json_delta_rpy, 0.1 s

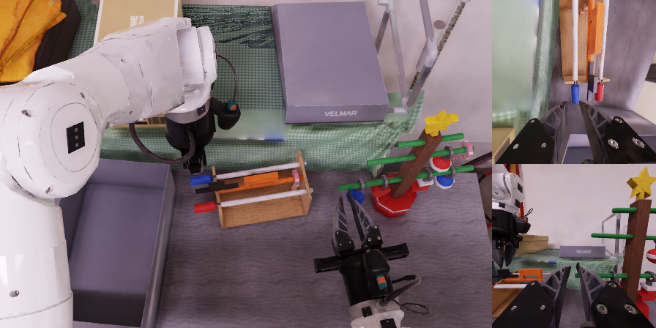R 357 -156 43, 98 20 3, 20 -98 -1, 17. L 441 98 16, -19 -3 -98, -97 -18 19, 25. Camera 24 3 876, 44 0 -90, 1 -100 0

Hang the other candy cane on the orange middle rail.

{"right": {"position": {"x": 1.0, "y": -9.3, "z": 2.6}, "grip": 0.25}, "left": {"grip": 0.28}}
